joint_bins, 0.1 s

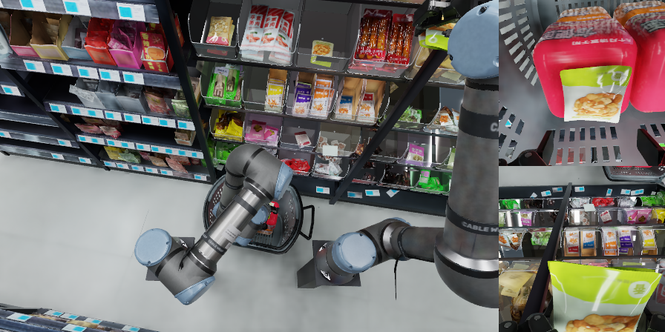R joints -68 -73 -53 -118 76 -153, 359 -380 1387, 48 -6 -88, 14 99 1, 77. L joints -129 -169 -121 47 101 -201, 331 -60 377, 46 -13 -88, 26 97 0, 88. Camera -171 -4 1775, 47 2 -88, 3 -100 -1

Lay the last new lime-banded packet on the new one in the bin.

128 128 128 128 128 128 222 128 126 130 128 129 129 255
